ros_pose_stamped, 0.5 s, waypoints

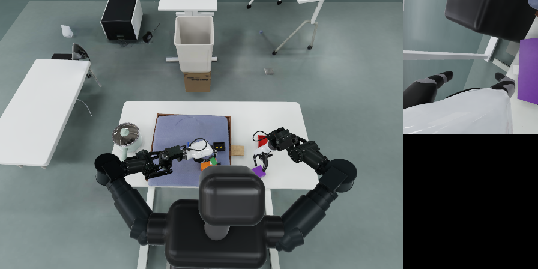R 324 -224 202, -75 -7 -66, 61 32 -73, 58, tips 9 143 169, 8 215 171, -6 152 121, -27 157 118, -48 161 114. L 353 13 220, -14 -48 -87, 44 -82 37, 25, tips 36 127 187, 40 168 193, 43 128 145, 61 132 143, 79 133 137. Camera -109 29 1241, 50 3 -86, 4 -100 -1
right_pose: {position: {x: 0.3239, y: -0.2237, z: 0.2018}, orientation: {x: -0.519, y: -0.748, z: 0.264, w: 0.318}}
right_gripper: {position: 0.0582}
right_thumb: {thumb_x: 0.0091, thumb_y: 0.1429, thumb_z: 0.1690}
right_index: {index_x: 0.0081, index_y: 0.2148, index_z: 0.1710}
right_middle: {middle_x: -0.0057, middle_y: 0.1515, middle_z: 0.1212}
right_ring: {ring_x: -0.0273, ring_y: 0.1571, ring_z: 0.1179}
right_little: {little_x: -0.0482, little_y: 0.1609, little_z: 0.1140}
left_pose: {position: {x: 0.3534, y: 0.0130, z: 0.2199}, orientation: {x: 0.945, y: 0.205, z: -0.125, w: 0.225}}
left_gripper: {position: 0.0246}
left_thumb: {thumb_x: 0.0360, thumb_y: 0.1266, thumb_z: 0.1869}
left_index: {index_x: 0.0399, index_y: 0.1679, index_z: 0.1932}
left_middle: {middle_x: 0.0429, middle_y: 0.1284, middle_z: 0.1454}
left_ring: {ring_x: 0.0615, ring_y: 0.1323, ring_z: 0.1426}
left_little: {little_x: 0.0786, little_y: 0.1333, little_z: 0.1369}

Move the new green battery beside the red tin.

right_pose: {position: {x: 0.3334, y: -0.1816, z: 0.2353}, orientation: {x: -0.718, y: -0.525, z: 0.101, w: 0.445}}
right_gripper: {position: 0.0460}
right_thumb: {thumb_x: 0.0091, thumb_y: 0.1456, thumb_z: 0.1680}
right_index: {index_x: 0.0076, index_y: 0.2103, index_z: 0.1719}
left_pose: {position: {x: 0.3632, y: -0.0363, z: 0.2567}, orientation: {x: 0.963, y: 0.065, z: -0.084, w: 0.247}}
left_gripper: {position: 0.0000}
left_thumb: {thumb_x: 0.0361, thumb_y: 0.1265, thumb_z: 0.1869}
